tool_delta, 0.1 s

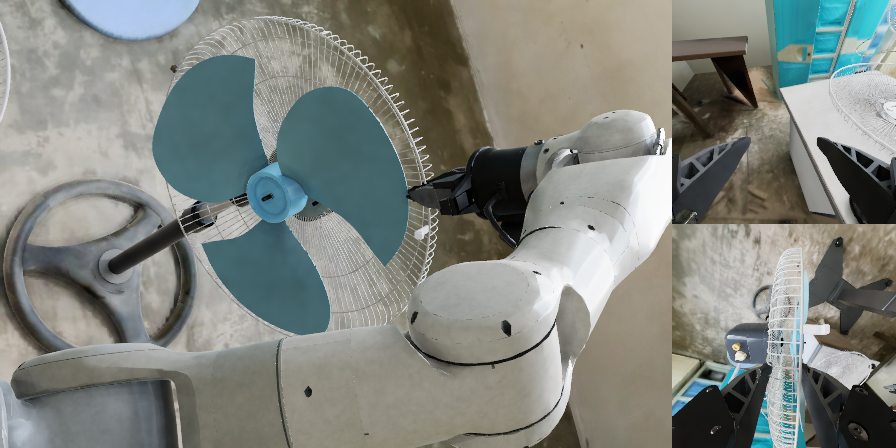R 586 705 376, -21 96 20, -82 -6 -57, 32. L -401 1029 409, 3 57 82, 100 3 -6, 82. Camera 1150, 52 79 34, 84 -55 0

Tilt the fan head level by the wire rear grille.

R500505503503500497468
